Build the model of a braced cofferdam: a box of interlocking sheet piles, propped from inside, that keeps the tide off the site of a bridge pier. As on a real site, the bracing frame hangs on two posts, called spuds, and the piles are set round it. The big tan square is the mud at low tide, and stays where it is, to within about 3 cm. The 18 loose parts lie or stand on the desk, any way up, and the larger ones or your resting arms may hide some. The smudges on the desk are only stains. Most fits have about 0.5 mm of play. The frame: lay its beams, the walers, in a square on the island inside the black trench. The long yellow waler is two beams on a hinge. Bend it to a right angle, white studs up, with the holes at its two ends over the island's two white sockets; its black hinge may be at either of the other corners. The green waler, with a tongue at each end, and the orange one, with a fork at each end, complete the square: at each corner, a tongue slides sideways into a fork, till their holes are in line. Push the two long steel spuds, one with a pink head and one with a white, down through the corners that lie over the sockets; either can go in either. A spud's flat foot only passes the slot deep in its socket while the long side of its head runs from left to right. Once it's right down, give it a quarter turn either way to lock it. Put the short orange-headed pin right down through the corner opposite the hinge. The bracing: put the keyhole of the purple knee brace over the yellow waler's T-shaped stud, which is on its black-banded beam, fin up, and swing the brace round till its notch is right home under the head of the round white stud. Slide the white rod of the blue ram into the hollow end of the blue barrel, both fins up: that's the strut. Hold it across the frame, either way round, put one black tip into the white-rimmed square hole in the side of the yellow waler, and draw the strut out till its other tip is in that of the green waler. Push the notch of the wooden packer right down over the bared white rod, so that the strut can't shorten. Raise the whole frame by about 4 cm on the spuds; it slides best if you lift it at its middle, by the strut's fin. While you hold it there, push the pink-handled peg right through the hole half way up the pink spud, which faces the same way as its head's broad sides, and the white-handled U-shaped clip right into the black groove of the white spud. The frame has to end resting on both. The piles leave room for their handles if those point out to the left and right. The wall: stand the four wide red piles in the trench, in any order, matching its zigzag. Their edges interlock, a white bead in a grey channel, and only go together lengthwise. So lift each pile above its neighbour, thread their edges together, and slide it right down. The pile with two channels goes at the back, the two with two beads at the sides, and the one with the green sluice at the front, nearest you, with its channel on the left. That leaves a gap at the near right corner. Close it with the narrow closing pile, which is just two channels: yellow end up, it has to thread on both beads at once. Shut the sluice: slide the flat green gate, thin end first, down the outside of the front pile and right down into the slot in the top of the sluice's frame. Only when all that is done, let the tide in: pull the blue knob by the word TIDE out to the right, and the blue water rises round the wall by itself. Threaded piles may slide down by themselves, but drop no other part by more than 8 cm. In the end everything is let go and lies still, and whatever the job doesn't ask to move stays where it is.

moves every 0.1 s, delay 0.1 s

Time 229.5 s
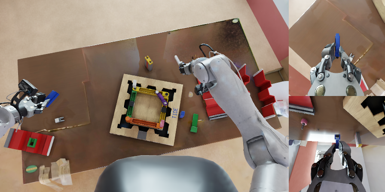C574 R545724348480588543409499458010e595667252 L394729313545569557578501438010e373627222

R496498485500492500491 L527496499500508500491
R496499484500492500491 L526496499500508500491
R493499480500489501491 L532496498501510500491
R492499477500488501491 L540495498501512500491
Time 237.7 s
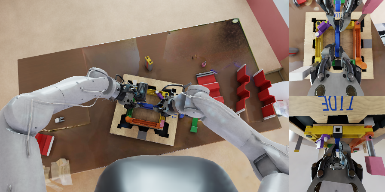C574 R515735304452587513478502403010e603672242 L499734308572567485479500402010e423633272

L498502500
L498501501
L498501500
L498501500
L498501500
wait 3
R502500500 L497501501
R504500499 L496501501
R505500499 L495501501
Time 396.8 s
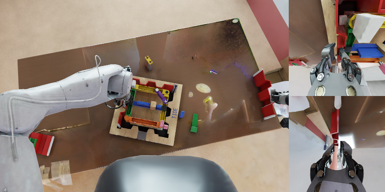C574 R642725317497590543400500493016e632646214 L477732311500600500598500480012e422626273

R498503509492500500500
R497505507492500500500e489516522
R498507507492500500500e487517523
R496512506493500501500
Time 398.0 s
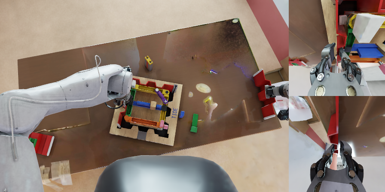C574 R642732321499597526400501492016e623656230 L477732311500600500598500480012e422626273

hold
hold
hold
R500500500501501500483 L500500500500500500540
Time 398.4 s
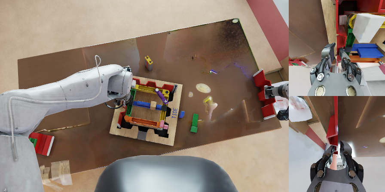C574 R642733321499597525400501492016e622657230 L477732311500600500598500480012e422626273

R500500500501500500483 L500500500500500500540
R501500499500500501492 L500500500500500500540
L503500498500501499540
L506500497500502499540
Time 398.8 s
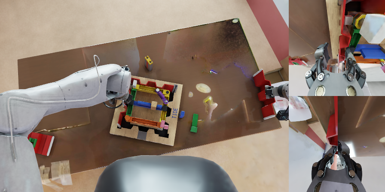C574 R642733321498596526400500493003e622657230 L475732311499600501598501481058e422626273

L507500496500502499539
L507500496499501499524
L508500496499501498512
L508499496
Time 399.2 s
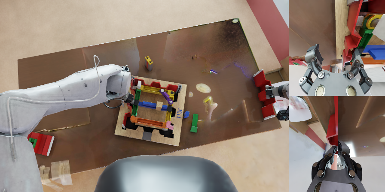C574 R642733321498597526400500493003e622657230 L474732311498600502598502481101e422625273

L508499496
L508499497
L508499497
R500485500 L508484496
R499471500 L507470497
R495469502501495499498 L499463496500497499500
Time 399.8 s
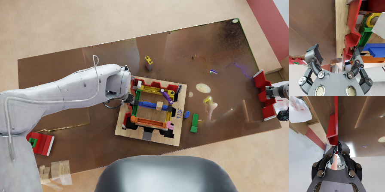C574 R641731320498597524400499493003e623656230 L475729310499600501598501481103e420624272

R490477501502491499498 L484467497501491500500
R487483500501489500498 L480469494500489500500
R492489499501493500498 L487479496500493500500e487481492
R491492500501493500498 L483484495500493499500e486482491
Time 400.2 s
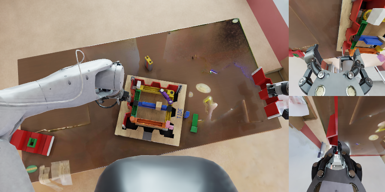C574 R637723320495597525402500481003e625653227 L471716308500600501600500492104e413616268

R486493499501489500498 L472486491500491500500
R483494498500487500498 L465484491500489501500
R489496498500492500498 L478489493500493500500
R489496498501492500498 L477495493500492500500
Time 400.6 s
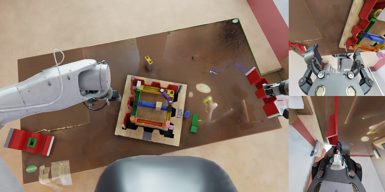C574 R632720320491597524405500468003e626653226 L461710305500600501600500504104e405611263

R486495498501489500498 L470498489500490500500e481488484
R483496498500488500498 L464499488500488500500e479485480
R488497498500492500498 L473498492500492501500
R488496499501492500498 L473499492500492501500
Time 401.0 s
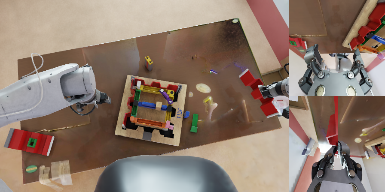C574 R627719318489597522410500456003e626652226 L452709302500600501599499516104e398607257

R485495498501489500498 L469500490500490500500
R483495498501487500498 L464501488499488500500e481492478
R488496499500491500498 L475501491499492500500e492487486
R489496499500492500498 L474499492500493500500
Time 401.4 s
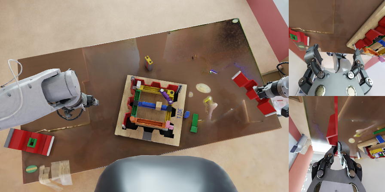C574 R621718317485597521419500442003e626652225 L439709297500600500595500530104e390606249

R484495499501490500498 L468500490500490500500
R480495499501488500498 L463501489500488500500
R487496499501491500498 L475500492500492500500e493490485
R488496499500491500498 L475500492500492500500e495487485
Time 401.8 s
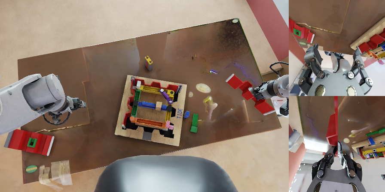C574 R615717316483597518427500431003e626652226 L427709293501600500591499542104e384606240

R484495499500489500498 L467499491500490502500
R480494500501488501498 L463500488500488501500
R485496501501491501498 L475500492500492500500
R487496500501491500498e501492503 L476500492500492499500e496491485
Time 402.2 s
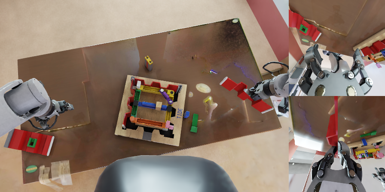C574 R610716315480597515438500421003e626652227 L416709289499600500584500554104e380604232

R484495499501489500498e502490503 L469500490500490500500e497488482
R483493498501488500498 L461500488500488501500
R488495499501492500498 L474500492500492500500
R487496499500491500498 L474500493500492500500e500490489
